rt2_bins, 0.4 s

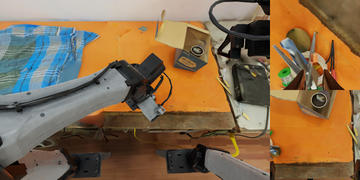R 272 -281 321, 47 -1 -88, -3 -100 -1, 98. L 233 -37 89, 16 -20 -97, -60 76 -26, 23. Camera 57 3 567, 41 -3 -91, -4 -100 2

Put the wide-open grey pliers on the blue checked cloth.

0 128 128 128 128 128 128 0 129 123 115 126 127 105 198
